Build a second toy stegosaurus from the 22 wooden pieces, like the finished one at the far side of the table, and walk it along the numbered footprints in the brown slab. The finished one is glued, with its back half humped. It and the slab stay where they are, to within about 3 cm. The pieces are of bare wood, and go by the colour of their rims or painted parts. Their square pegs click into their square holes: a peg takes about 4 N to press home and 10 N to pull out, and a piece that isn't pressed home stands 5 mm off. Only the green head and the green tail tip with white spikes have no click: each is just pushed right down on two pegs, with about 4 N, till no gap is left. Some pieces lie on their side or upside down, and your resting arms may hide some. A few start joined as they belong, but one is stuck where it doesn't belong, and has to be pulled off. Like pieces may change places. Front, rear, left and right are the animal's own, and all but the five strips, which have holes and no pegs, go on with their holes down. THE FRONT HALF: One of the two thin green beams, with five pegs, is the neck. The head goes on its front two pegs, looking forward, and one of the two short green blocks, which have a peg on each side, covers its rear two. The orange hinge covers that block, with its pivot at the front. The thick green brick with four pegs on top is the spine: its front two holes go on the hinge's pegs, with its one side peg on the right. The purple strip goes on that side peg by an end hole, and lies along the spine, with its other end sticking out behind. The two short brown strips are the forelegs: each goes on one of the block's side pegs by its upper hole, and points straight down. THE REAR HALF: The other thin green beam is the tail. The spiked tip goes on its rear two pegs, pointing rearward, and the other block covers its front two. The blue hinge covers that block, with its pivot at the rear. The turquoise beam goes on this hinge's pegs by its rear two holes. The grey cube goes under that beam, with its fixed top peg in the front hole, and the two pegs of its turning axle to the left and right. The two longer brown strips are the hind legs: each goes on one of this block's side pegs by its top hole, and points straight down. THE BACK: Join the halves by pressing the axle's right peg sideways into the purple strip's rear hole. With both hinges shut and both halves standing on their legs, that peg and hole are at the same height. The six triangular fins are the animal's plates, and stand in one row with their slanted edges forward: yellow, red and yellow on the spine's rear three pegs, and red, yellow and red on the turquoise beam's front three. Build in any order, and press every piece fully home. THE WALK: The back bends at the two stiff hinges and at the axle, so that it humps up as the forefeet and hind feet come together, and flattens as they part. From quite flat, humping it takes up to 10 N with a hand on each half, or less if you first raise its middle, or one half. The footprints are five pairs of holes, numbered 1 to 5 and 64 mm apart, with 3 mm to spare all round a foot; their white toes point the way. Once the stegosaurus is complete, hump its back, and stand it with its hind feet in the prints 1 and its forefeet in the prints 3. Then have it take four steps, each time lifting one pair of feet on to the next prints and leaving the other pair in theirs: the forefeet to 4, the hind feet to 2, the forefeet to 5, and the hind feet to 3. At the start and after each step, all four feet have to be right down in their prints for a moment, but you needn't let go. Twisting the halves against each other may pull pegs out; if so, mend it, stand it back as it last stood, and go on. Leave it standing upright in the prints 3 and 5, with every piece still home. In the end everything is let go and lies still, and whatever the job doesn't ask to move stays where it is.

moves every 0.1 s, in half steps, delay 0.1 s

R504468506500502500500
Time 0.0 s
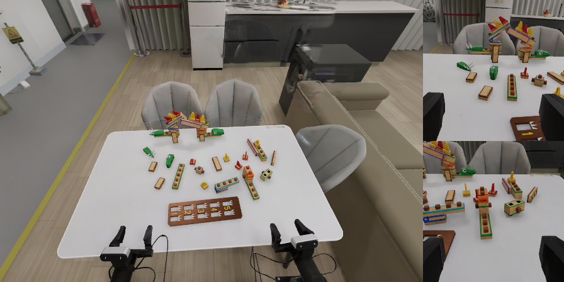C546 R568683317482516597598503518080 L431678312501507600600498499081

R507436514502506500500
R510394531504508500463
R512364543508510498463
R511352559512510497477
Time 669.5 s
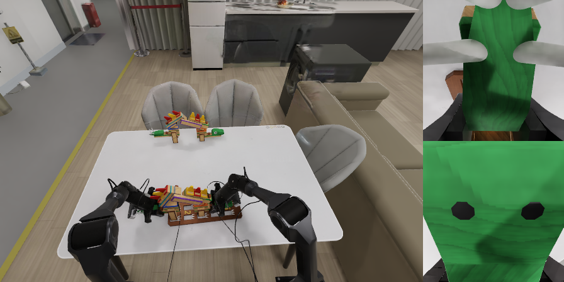C546 R497715348451587494512500401031 L444712342549587507489499599031

L500504496
L500504496
L500504496
R504500502 L500504496
R512498503 L500504496
R528498503 L500504496
R544500504 L500504496
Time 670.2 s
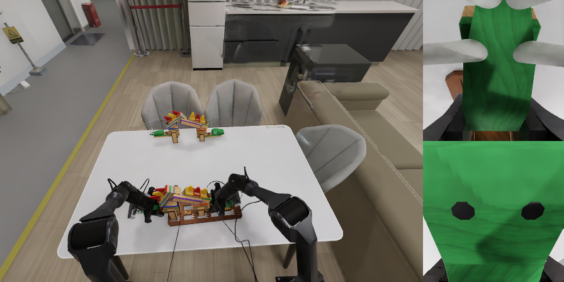C546 R498713348451587495512501401031 L444712342549587507489499599031

R554506503 L500504496
R556514501 L500504496
R550516499 L500504496
R542518498 L500504498
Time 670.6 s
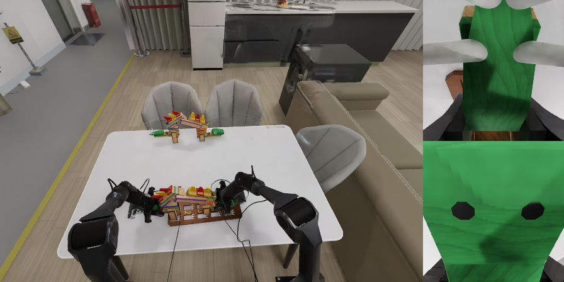C546 R505713350450587496512503401031 L444712342549587507489499599031

R536518496 L500504496
R530516496 L500504496
R528516493 L500504498
R522516493 L500504496
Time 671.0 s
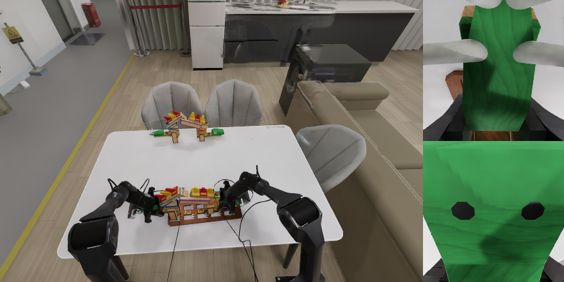C546 R509713350450587497512503401031 L444712342549587507489499599031

R522518493 L500504496
R524520493 L500504496
R524520493 L500504496
R518518493 L500504496
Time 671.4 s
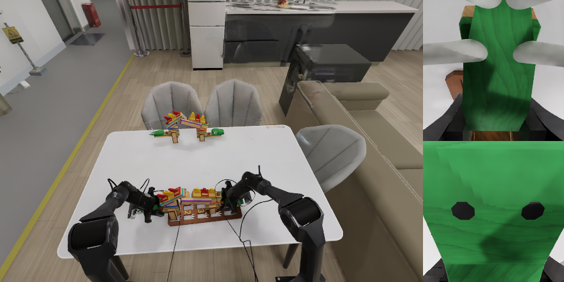C546 R511714351450587496512503401031 L444712342549587507489499599031

R514514493 L500504496
R510514493 L500504496
R510514491 L500504496
R510514491 L500504496
R510514493 L500504496
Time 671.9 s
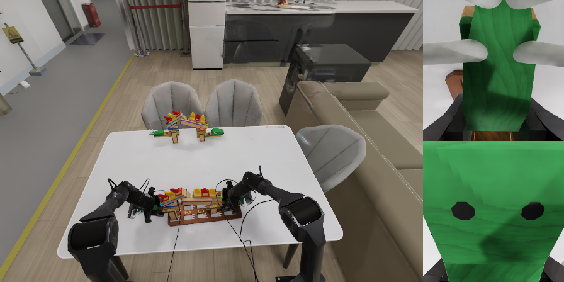C546 R511714350450587496512503401031 L444712342549587507489499599031

R508512492 L500504496
R504508494 L500504496
R502508494 L500504496
R500506496 L500504496
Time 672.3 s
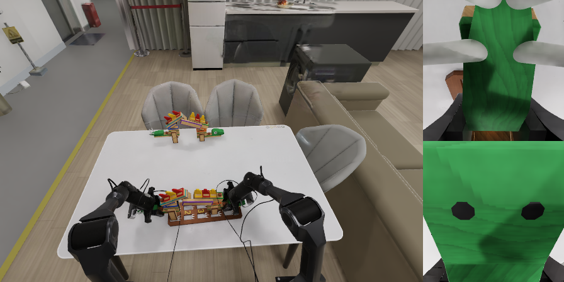C546 R512715350450587496512502401031 L444712342549587507489499599031

R500504496 L500504496
R500504496 L500504496
R500504496 L500504496
R500504498 L500504496
R500504498 L500504496
L500504496
L500504496
L500504496
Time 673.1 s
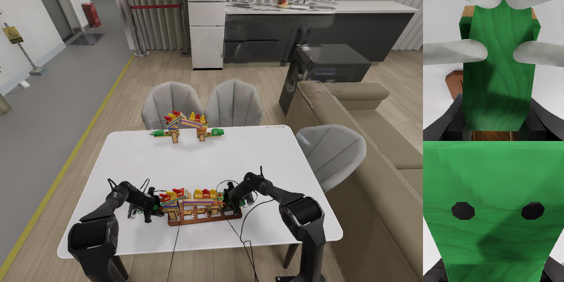C546 R513716350450587495512501401031 L444712342549587507489499599031

L500504496
R500506498 L500504496
R500512496 L500504496
R500514498 L500504496
R500514500 L500504496
R500514500 L500504496
R500516500 L500504496
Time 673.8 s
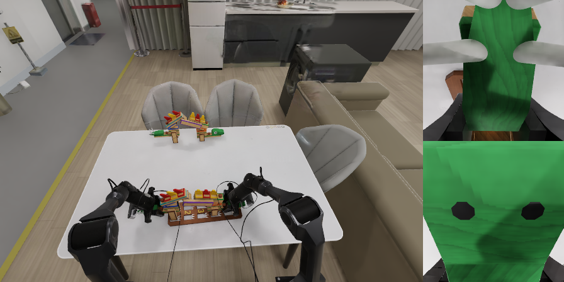C546 R513717349450587495511500401031 L444712342549587507489499599031

R502516500 L500504496
R502516500 L500504496
R500512500 L500504496
R500508500 L500504496
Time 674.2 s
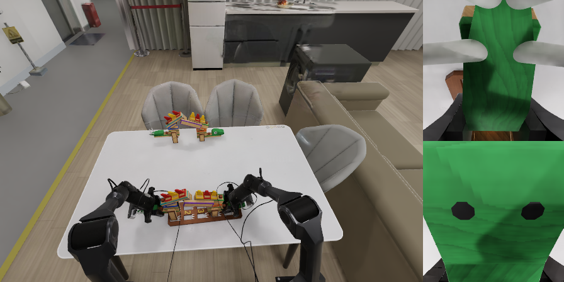C546 R513719349450587495511500401031 L444712342549587507489499599031

L500504496
L500504496
L500504496
R500504500 L500504496
L500504496
L500504496
L500504496
L500504496
L500504496
L500504496
L500504496
L500504496
L500504496
L504494498
L506486498500498498490
L506478498
L506472498
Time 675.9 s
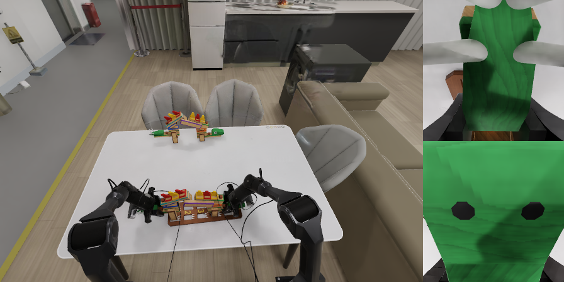C546 R513719349450586495512501401031 L444712342549587507489499599031

L504466500
L502460500
L500462502
L498464502502498498490
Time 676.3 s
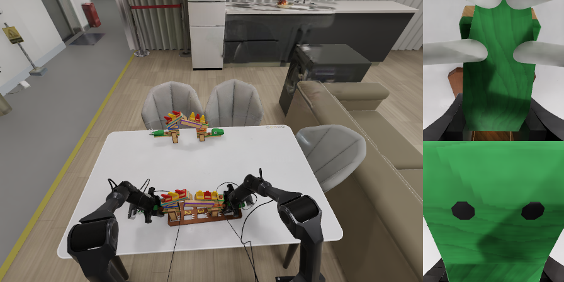C546 R513719349450586495512501401031 L444711342549587506488499599031

L496470502
L496474502500498500490
L496476502
L496476502
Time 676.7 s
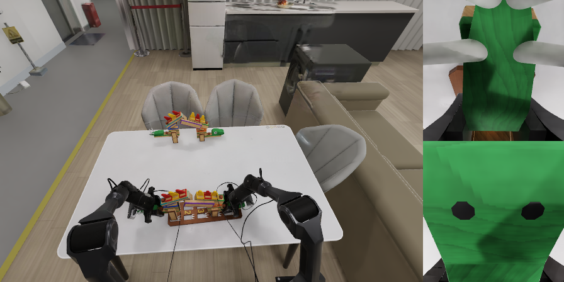C546 R513719349450586495512501401031 L444711341548587506488500599031

L498476504
L498474504
L498474504
L498474504
L498478504
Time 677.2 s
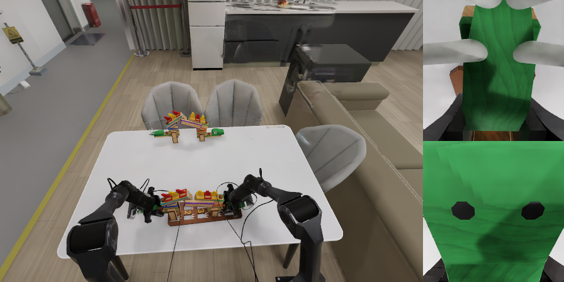C546 R513719349450586495512501401031 L444709342548587506487500599031

L498484504
L498492504
L496496502
L496498502
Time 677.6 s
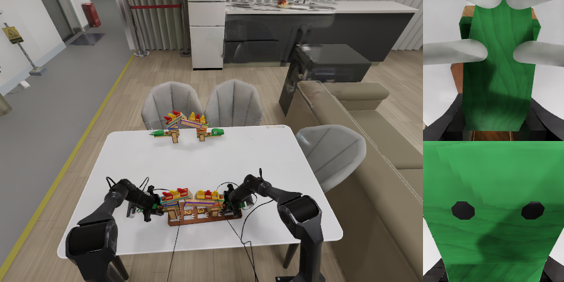C546 R513719349450586495512501401031 L444708342549587506488500599031

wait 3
L506500502
L514498503
L528496505
L544496506
L554500509
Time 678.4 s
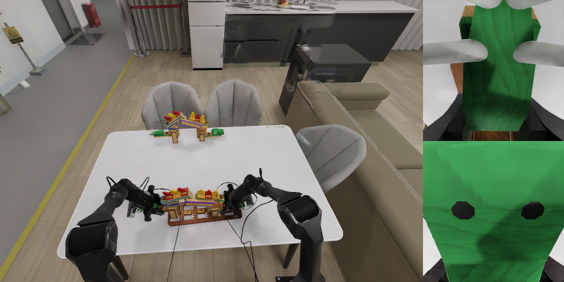C546 R513719349450586495512501401031 L446707342549587506488500599031

L554502511
L546504508
L538506508
L532508508
